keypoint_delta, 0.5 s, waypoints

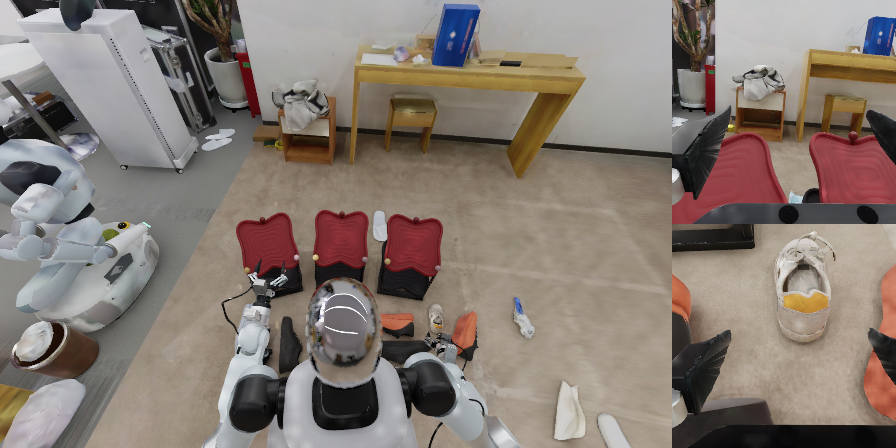R 516 1463 490, 18 60 78, 97 0 -22, 93. L -254 960 611, 12 -19 97, 99 -7 -13, 94. Camera 1557, 0 77 64, 100 0 0

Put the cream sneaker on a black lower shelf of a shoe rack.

R529533538492500495483499511
